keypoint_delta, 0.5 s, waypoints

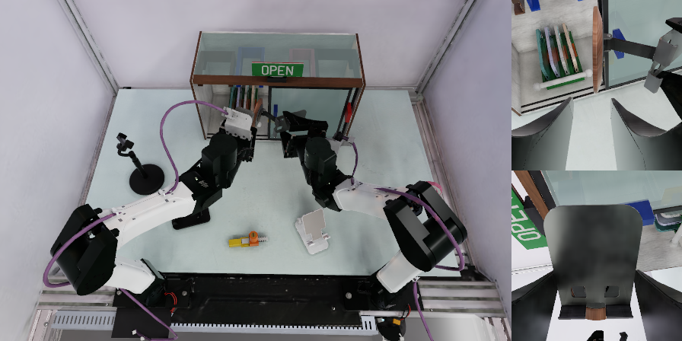R 70 730 580, -17 9 98, -10 99 -11, 68. L -39 710 537, 31 13 94, 95 6 -31, 34. Camera 955, -2 86 51, 100 2 0

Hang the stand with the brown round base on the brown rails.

R500500500496541495504460505 L513502518499502501499501501
